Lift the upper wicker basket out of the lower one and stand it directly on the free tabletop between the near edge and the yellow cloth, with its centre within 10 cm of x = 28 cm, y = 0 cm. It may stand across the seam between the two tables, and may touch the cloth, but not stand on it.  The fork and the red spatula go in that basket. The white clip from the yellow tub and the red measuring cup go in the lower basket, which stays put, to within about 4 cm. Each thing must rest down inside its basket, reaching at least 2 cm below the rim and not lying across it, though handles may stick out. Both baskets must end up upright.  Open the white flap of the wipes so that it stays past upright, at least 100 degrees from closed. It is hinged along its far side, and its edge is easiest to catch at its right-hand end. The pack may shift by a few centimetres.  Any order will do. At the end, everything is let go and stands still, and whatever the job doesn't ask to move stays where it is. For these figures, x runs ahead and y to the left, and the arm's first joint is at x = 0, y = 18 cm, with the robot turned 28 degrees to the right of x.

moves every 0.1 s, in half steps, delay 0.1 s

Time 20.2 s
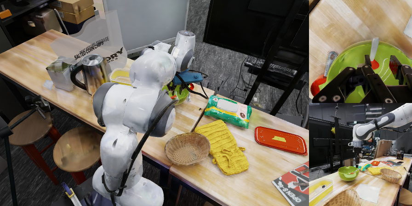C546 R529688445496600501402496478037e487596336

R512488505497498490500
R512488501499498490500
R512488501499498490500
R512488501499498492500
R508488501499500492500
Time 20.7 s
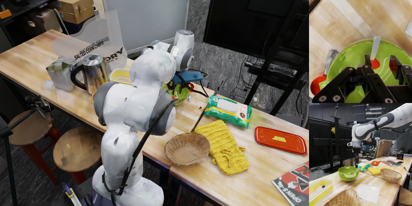C546 R530688446498600500403498477037e487597337

R506492499
R504494498
R502498496
R500498496
hold
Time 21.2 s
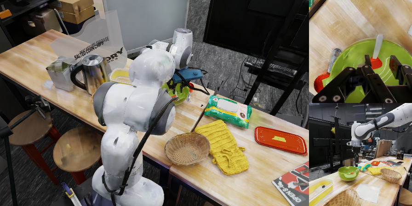C546 R531687446500600499403500476037e487597337

hold
hold
hold
R498524500502498500500
R496550502502496500500
R496566502
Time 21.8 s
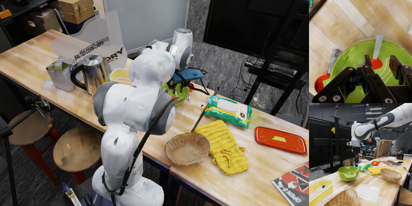C546 R531688446500600499403500477037e487597337

R497576506
R499570506
R501560508
R501544508
R501534508
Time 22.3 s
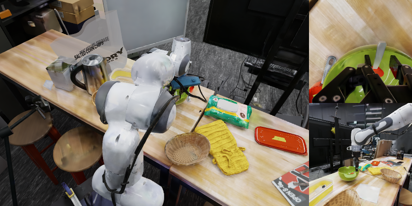C546 R530698445500600498403499477037e488598339

R501528506504496500500
R503524506
R503520508504496500500
R503518508506496499500
R503516508506496499500
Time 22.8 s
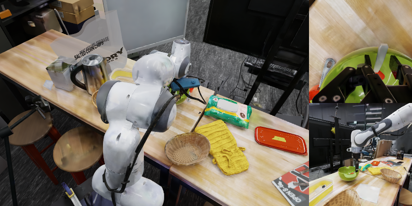C546 R530700445500600497403499477037e488598340

R503514508506496499500
R503514506504496500464
R502514504504496500464
R502494500502496500467
R502476498502498500477
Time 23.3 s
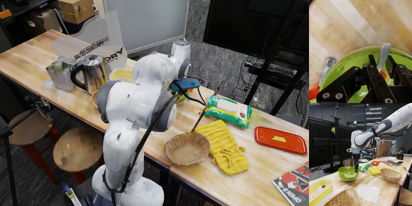C546 R530702446500600499403500476014e488598340

R503446492502498500487
R503418488502500500489
R503396484500500502489
R504382478498500502489
R504380476
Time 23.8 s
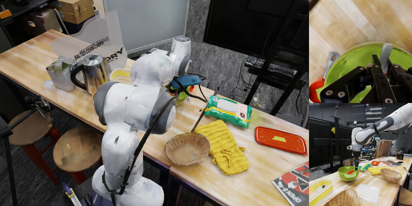C546 R531692446501600501403501475012e487597337

R504382474
R504416478
R504446482
R501474486
R501486490
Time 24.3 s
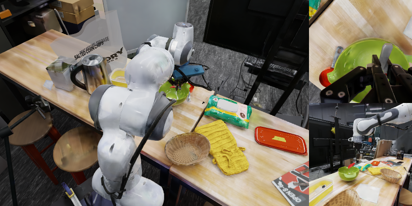C546 R531678444501600502403502475012e485595332

R501488490
R501488490
R503488494
R500490498
R500494502
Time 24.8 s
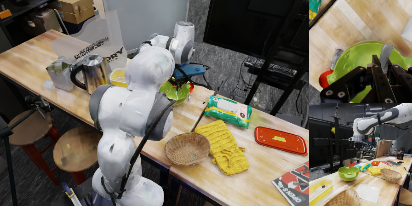C546 R531677442501600500403500475012e485595332

R498498504
R496500504
R496502504
R498504504
R500502502
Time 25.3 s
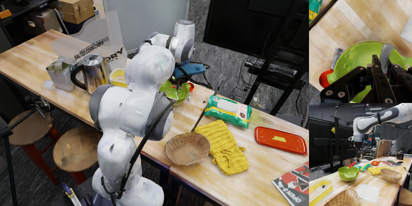C546 R531677442500600499403500475012e486595332

R500502502
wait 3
R504500472504500502490
R509502445506498503490
R511504415508496503490
R511504395512496503490
